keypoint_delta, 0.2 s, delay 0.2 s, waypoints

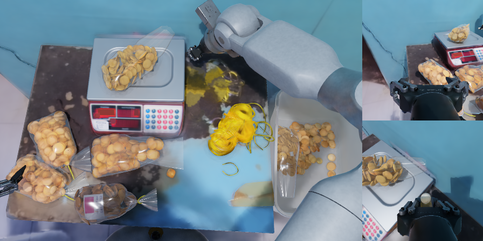R 36 844 529, -29 89 35, 77 0 64, 29. L -462 834 190, 20 57 80, 97 0 -24, 102. Camera 992, 0 94 34, 100 0 0

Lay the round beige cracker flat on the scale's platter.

R454499471508501503495501493
